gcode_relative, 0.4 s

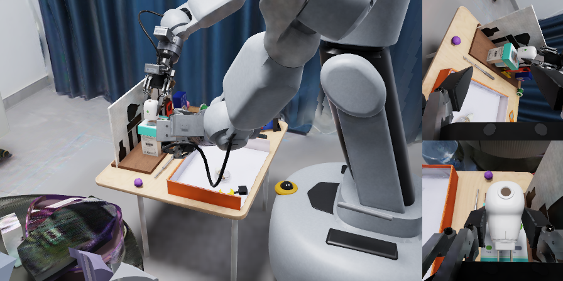R 546 71 153, -1 72 -69, 100 2 0, 39. L 386 272 212, 71 -49 -50, 21 -53 82, 72. Camera -54 1102 756, 32 -80 -51, -93 -36 -1

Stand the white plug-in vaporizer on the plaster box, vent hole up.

T1 G91 G1 X1.6 Y1.0 Z-1.2 A0.0 B0.0 C0.0 S0.0
T2 G91 G1 X0.0 Y0.0 Z0.0 A0.0 B0.0 C0.0 S72.4
